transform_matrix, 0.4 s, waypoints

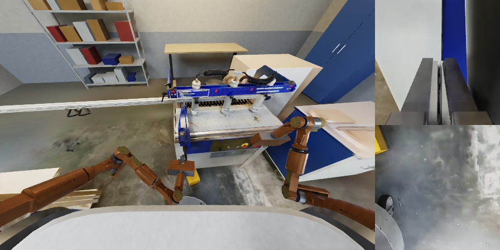R 469 -454 34, 18 0 -98, 1 -100 0, 84. L 449 27 -78, 88 -6 -47, -7 -100 0, 0. Base. Camera 121 2 626, 67 -1 -75, 0 -100 1
right matrix: 0.984 0.006 0.177 0.469 0.005 -1.000 0.005 -0.454 0.177 -0.004 -0.984 0.034; gripper: 0.084
left matrix: 0.464 -0.066 0.883 0.449 -0.033 -0.998 -0.058 0.027 0.885 -0.002 -0.466 -0.078; gripper: 0.000
base: 0.000 0.000 0.000

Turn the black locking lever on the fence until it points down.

right matrix: 0.984 0.006 0.177 0.469 0.005 -1.000 0.005 -0.453 0.177 -0.004 -0.984 0.035
left matrix: 0.502 -0.078 0.861 0.435 -0.034 -0.997 -0.070 0.037 0.864 0.006 -0.503 -0.067
